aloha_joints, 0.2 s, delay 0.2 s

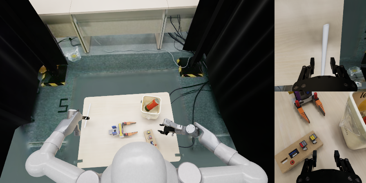R joints 70 87 -104 -118 52 8 28, 328 -184 141, 29 70 -65, 92 -39 -1, 40. L joints -82 63 110 -74 82 -49 -4, 474 428 50, 25 -4 -97, 13 99 -1, 36. Camera 48 -8 1299, 46 -1 -89, -6 -100 -2
[-1.429, 1.098, 1.913, -1.297, 1.431, -0.862, -0.078, 0.52, 1.225, 1.516, -1.811, -2.061, 0.905, 0.134, 0.481, 0.57]

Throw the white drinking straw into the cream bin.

[-1.423, 1.093, 1.920, -1.296, 1.452, -0.843, -0.068, 0.52, 1.225, 1.516, -1.811, -2.061, 0.905, 0.134, 0.481, 0.58]
